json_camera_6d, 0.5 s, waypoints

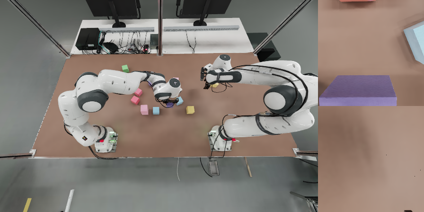R 450 -209 1038, 1 35 94, 18 -92 34, 85. L 99 -21 974, 1 35 94, 100 0 -1, 54. Camera 1031, 0 -36 -93
{"right": {"position": [0.450, -0.209, 1.038], "rotation": [-0.983, -0.169, 0.076, 0.185, -0.922, 0.339], "gripper": 0.085}, "left": {"position": [0.099, -0.021, 0.974], "rotation": [0.002, -0.938, 0.347, 1.000, 0.000, -0.006], "gripper": 0.054}}

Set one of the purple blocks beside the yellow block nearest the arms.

{"right": {"position": [0.545, -0.247, 1.067], "rotation": [-0.980, -0.186, 0.074, 0.200, -0.916, 0.347], "gripper": 0.086}, "left": {"position": [0.192, 0.016, 0.990], "rotation": [-0.013, -0.935, 0.355, 1.000, -0.011, 0.008], "gripper": 0.013}}
